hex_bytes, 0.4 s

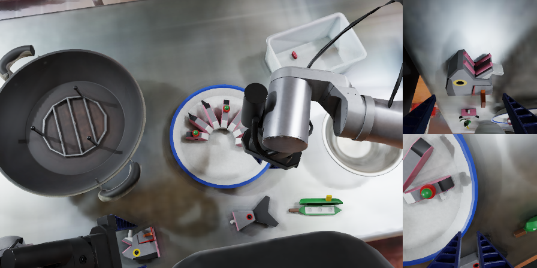R 148 760 175, 7 100 -1, 90 -7 -43, 21. L -142 791 -9, 48 87 14, -27 -1 96, 87. Camera 838, 0 95 31, 100 0 0

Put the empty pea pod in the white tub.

6059A78936CC8DED1DBEF80080080080080080026B
